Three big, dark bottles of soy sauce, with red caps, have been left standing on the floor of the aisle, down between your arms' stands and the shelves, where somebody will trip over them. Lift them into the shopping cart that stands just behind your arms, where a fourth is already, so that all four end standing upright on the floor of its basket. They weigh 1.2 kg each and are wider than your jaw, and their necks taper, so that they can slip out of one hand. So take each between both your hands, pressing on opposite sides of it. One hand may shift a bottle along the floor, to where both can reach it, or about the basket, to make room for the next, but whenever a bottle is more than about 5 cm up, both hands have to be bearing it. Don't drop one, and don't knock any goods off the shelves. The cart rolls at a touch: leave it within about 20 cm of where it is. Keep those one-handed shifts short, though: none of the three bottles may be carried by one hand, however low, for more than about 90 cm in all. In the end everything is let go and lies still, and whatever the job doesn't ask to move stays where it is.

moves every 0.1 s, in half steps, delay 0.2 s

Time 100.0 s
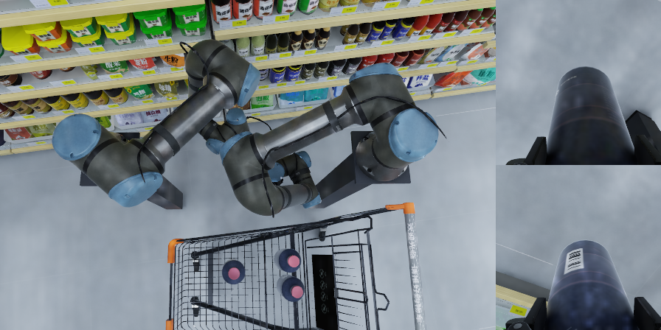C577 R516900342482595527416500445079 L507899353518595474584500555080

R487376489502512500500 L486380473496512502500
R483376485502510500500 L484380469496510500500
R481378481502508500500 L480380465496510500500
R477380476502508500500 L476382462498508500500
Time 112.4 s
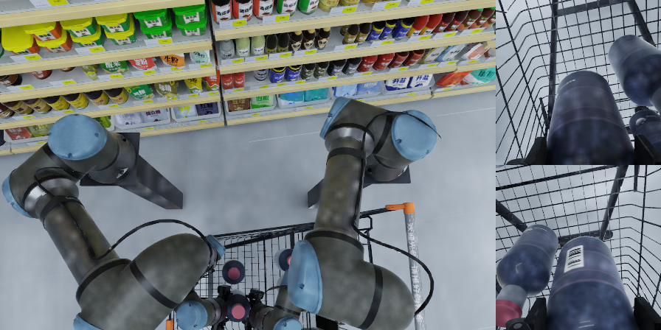C577 R503833199464593503486498401079 L489833200527596495514502599080

R488532503 L509524485498496496500
R488532503500496502500 L507524484498496496500
R488532503 L509522483496494496500
R488532505502496500500 L509524485496496496500
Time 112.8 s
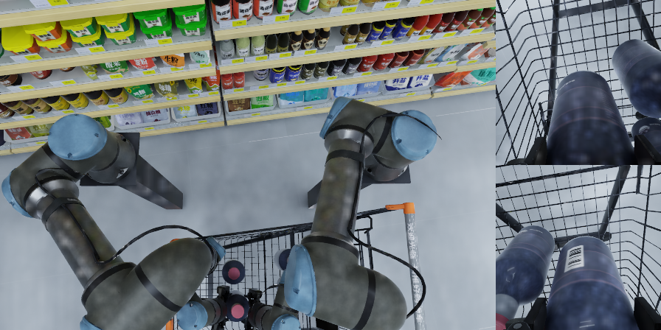C577 R502839199464593501489497401079 L488839199527596495512501599080

R488520505 L511512487
R490520505 L513512487498498496500
R490522505 L511514485
R488532503500498502500 L511524485498496498500
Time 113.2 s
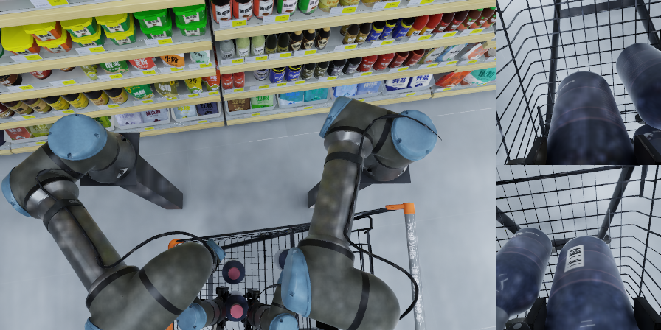C577 R501844198465594501492498400079 L487844198527596496510502600080

R488532503 L511524485496496498500
R488532503 L509524485496496498500
R488530503502498502500 L511522485496496496500
R490528503 L511520485498496496500
